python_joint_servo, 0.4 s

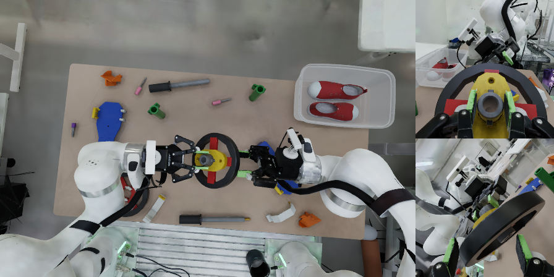R joints 71 -9 -61 -146 95 103 -94, 414 -80 209, 1 100 1, 69 0 -73, 72. L joints -61 -6 40 -144 -106 108 144, 415 16 212, 2 -100 0, -100 -2 3, 35. Camera 448 11 819, 5 0 -100, 8 -100 0
right.servo_j([1.243, -0.149, -1.067, -2.542, 1.656, 1.792, -1.649])
right.gripper.move(0.072)
left.servo_j([-1.059, -0.111, 0.698, -2.506, -1.857, 1.884, 2.509])
left.gripper.move(0.035)

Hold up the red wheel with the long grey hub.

right.servo_j([1.207, -0.183, -1.084, -2.574, 1.631, 1.783, -1.574])
left.servo_j([-1.069, -0.159, 0.669, -2.522, -1.906, 1.993, 2.440])
left.gripper.move(0.000)
